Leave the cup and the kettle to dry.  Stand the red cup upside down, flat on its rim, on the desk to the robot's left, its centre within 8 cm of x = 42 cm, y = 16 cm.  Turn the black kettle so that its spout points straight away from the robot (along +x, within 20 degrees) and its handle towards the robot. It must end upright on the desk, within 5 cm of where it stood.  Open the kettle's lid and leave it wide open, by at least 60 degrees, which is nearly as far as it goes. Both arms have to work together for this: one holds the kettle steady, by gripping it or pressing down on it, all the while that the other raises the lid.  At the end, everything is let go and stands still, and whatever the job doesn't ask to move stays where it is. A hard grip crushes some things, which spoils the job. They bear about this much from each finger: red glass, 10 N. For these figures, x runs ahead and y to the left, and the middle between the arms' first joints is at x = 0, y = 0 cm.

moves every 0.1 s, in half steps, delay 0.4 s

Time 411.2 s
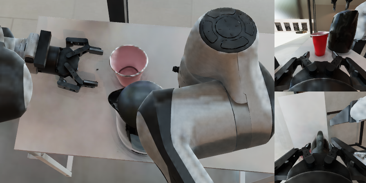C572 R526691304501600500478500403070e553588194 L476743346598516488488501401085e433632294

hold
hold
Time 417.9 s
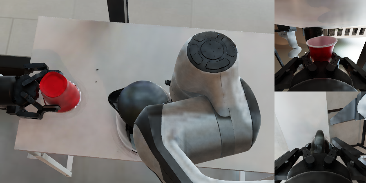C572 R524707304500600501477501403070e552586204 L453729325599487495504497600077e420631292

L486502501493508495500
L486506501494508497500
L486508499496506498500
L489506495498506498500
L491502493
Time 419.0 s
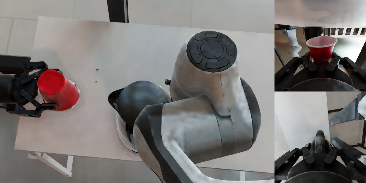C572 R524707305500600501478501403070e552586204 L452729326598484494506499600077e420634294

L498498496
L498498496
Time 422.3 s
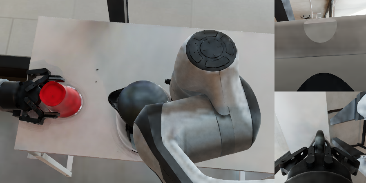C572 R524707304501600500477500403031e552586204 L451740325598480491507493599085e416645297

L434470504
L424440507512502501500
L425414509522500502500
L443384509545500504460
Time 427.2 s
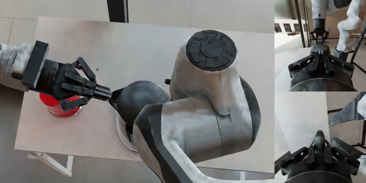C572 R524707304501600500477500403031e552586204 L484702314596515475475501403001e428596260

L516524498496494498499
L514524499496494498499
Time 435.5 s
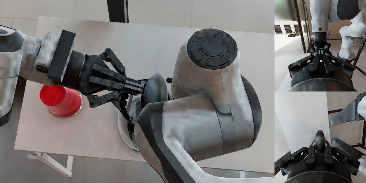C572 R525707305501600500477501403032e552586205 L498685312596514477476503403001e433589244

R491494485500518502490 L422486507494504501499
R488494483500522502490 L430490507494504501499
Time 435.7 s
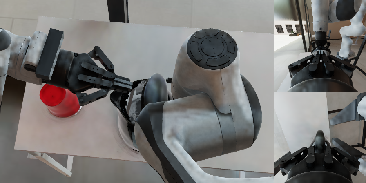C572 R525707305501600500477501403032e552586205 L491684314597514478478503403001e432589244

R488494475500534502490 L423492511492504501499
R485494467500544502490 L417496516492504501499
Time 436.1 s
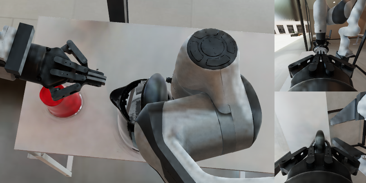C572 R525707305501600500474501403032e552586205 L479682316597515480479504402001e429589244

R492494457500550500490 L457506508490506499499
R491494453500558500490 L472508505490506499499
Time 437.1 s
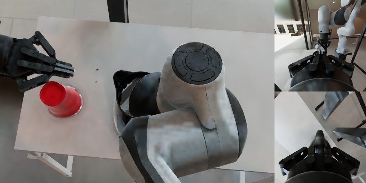C572 R517707299499600500427499432031e550587200 L466680319597516480479504402001e426591247

R489492467500562496490 L492506497492504499499
R489492471500562496490 L494504499494504499499
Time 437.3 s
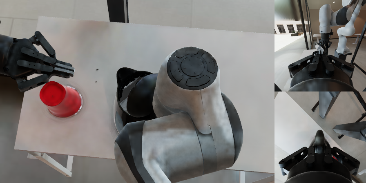C572 R514708297499600500416499445032e549587198 L466680319597515480479503402001e426591247

R489492473500562496490 L496504502
R488492477500562496490
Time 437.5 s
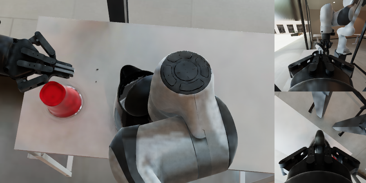C572 R513708296499600500411499454031e548588197 L466680319597515479478502402001e425591247

R500500500500500500490 L500500500500500500499
R500500500500500500490 L500500500
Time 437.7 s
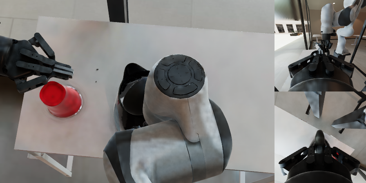C572 R511708295499600500406499467032e547588196 L465681318596514478478501403001e425591248

hold
R512498501
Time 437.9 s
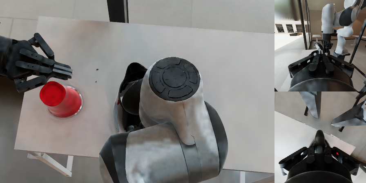C572 R510708294499600500404499471031e547588196 L465681319596514478477500403001e425592249

R512496495500508500490
R513494491500518498490 L500498498
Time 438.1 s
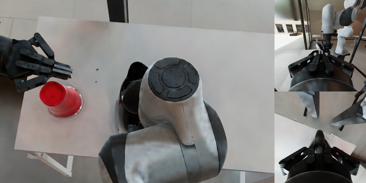C572 R510708294499600500404499470031e547588196 L465681319596514477477500403001e425592249

R515492485500528498490
R514490481500536496490
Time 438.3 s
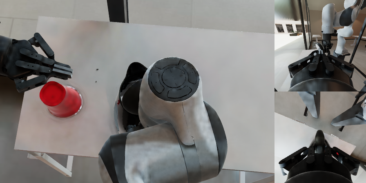C572 R510708294499600500405499470031e547588196 L465681319596514478477500403001e425592249

R506490479500546496490
R496492478500552496490
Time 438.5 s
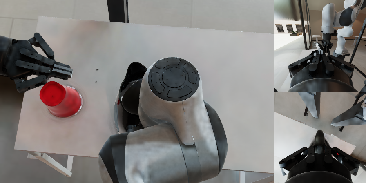C572 R510708294499600500404499472031e547588196 L465681319596514478477500403001e425592249

R492494481500552496490
R492496483498550496490
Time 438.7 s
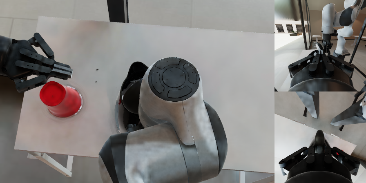C572 R510708294499600500403499476031e547588196 L465681319596514478477500403001e425592249

R498496484498538496490
R503496488498528498490e462516463
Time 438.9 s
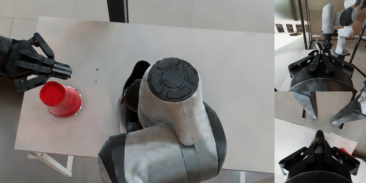C572 R509708294499600500401499487032e546588196 L465681319596514478477500403001e425592249

R507494487498520498539e460516462
R509494487498516496539
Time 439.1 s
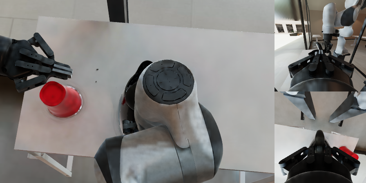C572 R507708293499600500400499497032e546588195 L465681319596514478477500403001e425592249

R511492487500510496539
R513486491500508496528
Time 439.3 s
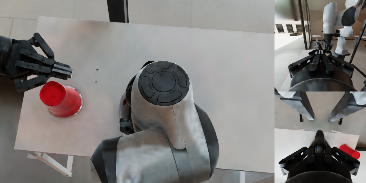C572 R506708293499600500400499503031e544589195 L465681319596514478477500403001e425592249

R515474493502508496517e469520449
R515462493502508496505e464524437
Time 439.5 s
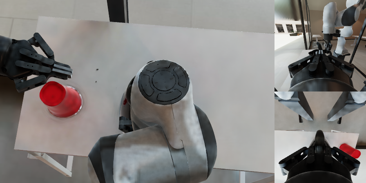C572 R506708293499600499400499506042e543589195 L465681319597514478477500403001e425592249

R521438492504506496500
R526412494504504496500
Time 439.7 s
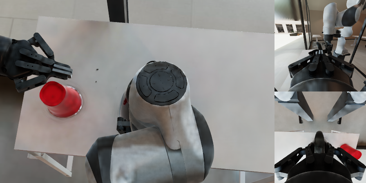C572 R506709292499600499400499506065e542589194 L465681319597514478477500403001e425592249

R545400492506504495500
R563396490506504495500e469550386
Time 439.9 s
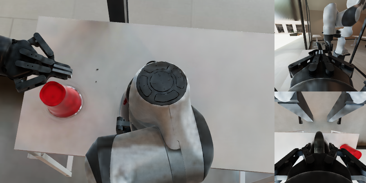C572 R505709292498600498400499508070e541590194 L465681319597514478477500403001e425592249

R559418488506504497500e468546401
R571430489506504497500
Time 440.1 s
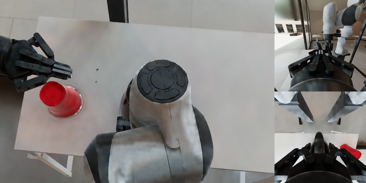C572 R506706291499600497400499508070e540590191 L465681319597514478477500403001e425592249

R583440488506504495500
R589448486504504498500
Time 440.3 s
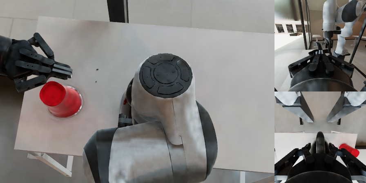C572 R509700291499600497400499508070e539592186 L465681319596514478477500403001e425592249

R593454485504504496500
R591460483503504494500
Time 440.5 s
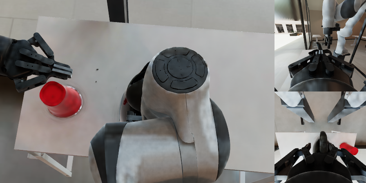C572 R512695291499600498400499508070e539594182 L465681319596514478477500403001e425592249

R583464482503504492500
R573468481503504492500
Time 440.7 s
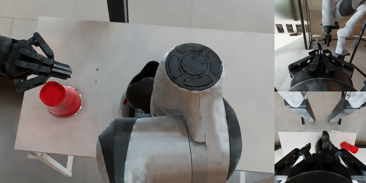C572 R517692292498600498400498508070e538595179 L465681319596514478477501403001e425591249

R565470482505502489500
R556472481505502489500
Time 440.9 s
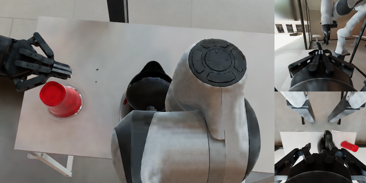C572 R522690292496600498400497508070e538595178 L465681319596514478477501403001e425591249

R550474479503502490500
R548474479503502490500
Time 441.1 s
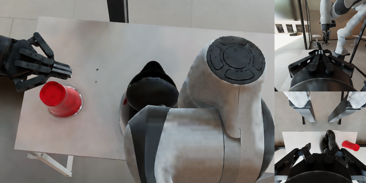C572 R526689292496600498400496509070e538596177 L465681319596514477477501403001e425591249

R548474479503502492500
R548474481503504492500
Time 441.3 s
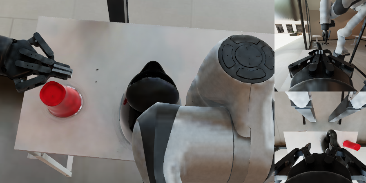C572 R528689292496600498400496508070e538596177 L465681319596514477477500403001e425591249

R548474479503504492500
R542476480503504490500
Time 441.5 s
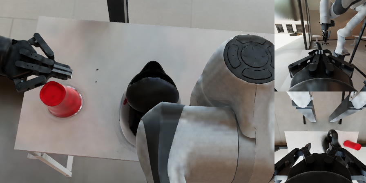C572 R529688292497600498400497508070e538596176 L465681318596514477477500403001e425591249

R536478478503502490500
R532480479503502490500
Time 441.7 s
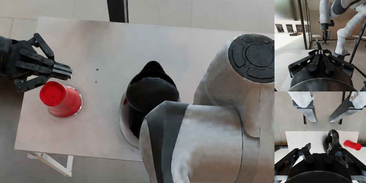C572 R531688292496600498400496508070e538596176 L465681318596514477477500403001e425591249

R530480479503502492500
R528482479503502492500
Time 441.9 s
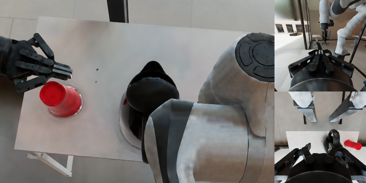C572 R532687292496600498400496509070e538596176 L465681318596514477477500403001e425591249

R528482479503502492500
R528482479503504492500
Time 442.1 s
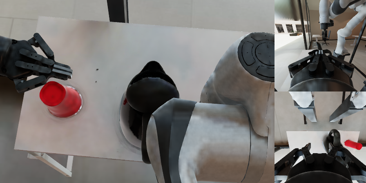C572 R533687292497600498400497508070e538596176 L465681318596514477477500403001e425591249

R528480479503504492500
R528480479503504492500
R528480479503504492500
R528480479503504492500
R528480479503504492500
R525480484505502491500
R517482490505502493500
R510484495506500495500
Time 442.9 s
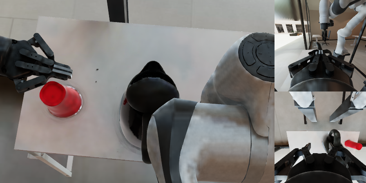C572 R534687291497600497400497509070e537597175 L465681318596514477477500403001e425591249

R504488500506500495500
R502490502
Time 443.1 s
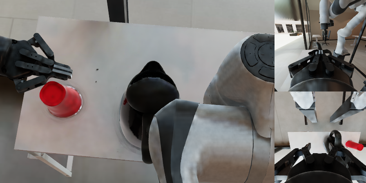C572 R535687290498600497400498509070e537598174 L465681318596514477477500403001e425591249

R502490502
R500490504
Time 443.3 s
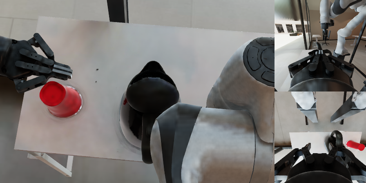C572 R536686289499600498400499510070e536599173 L465681318596514477477500403001e425591249

R500490504
R500490504
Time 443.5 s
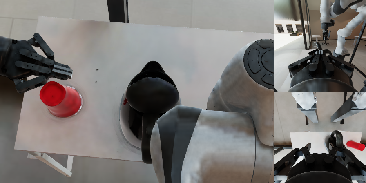C572 R536686289499600498401499510070e536599172 L465681318596514477477500403001e425591249

R500490504
R500490504
R500492504
R500492502
R498496502
hold
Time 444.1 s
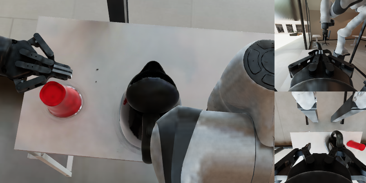C572 R536685289500600499400500510070e536599171 L465681318596514478477500403001e425591249

hold
hold
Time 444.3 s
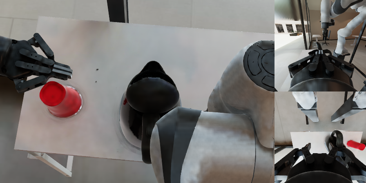C572 R536685289500600500400500510070e536600171 L465681318596514478477500403001e425591249

hold
hold
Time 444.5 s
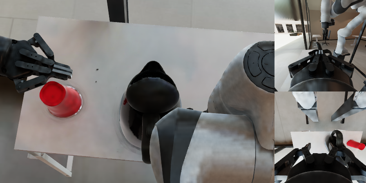C572 R536684289500600500400500510070e536600171 L465681318596514478477500403001e425591249

hold
hold
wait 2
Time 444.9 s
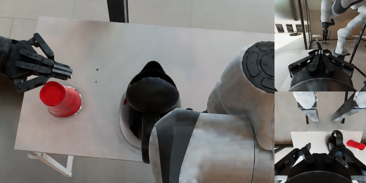C572 R536685289501600500400501509070e535600171 L465681318596514478477500403001e425591249

hold
hold
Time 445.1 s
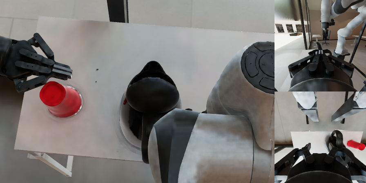C572 R536685289501600500400501509070e535600171 L465681318596514478477500403001e425591249

hold
hold
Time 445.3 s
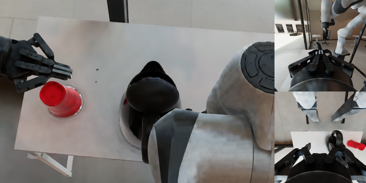C572 R536685289501600500400501509070e535600171 L465681318596514478477500403001e425591249

hold
hold
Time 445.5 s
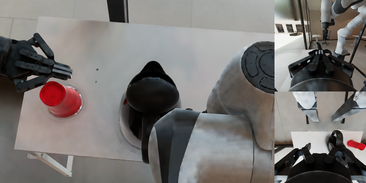C572 R536685289501600500400501510070e535600171 L465681318596514478477500403001e425591249

done
